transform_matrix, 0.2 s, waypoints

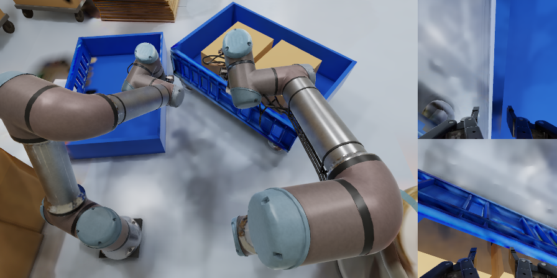R 498 -150 292, 39 -13 -91, 31 95 0, 48. L 653 191 108, 34 2 -94, -6 100 0, 42. Camera -150 -43 1012, 49 1 -87, -1 -100 -2
right matrix: -0.870 0.307 0.387 0.498 0.278 0.952 -0.129 -0.150 -0.408 -0.005 -0.913 0.292; gripper: 0.048
left matrix: -0.939 -0.062 0.337 0.653 -0.059 0.998 0.021 0.191 -0.338 0.000 -0.941 0.108; gripper: 0.042

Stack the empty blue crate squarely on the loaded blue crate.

right matrix: -0.871 0.298 0.389 0.498 0.269 0.954 -0.128 -0.139 -0.410 -0.007 -0.912 0.296
left matrix: -0.940 -0.062 0.336 0.653 -0.059 0.998 0.021 0.191 -0.336 0.000 -0.942 0.118; gripper: 0.048
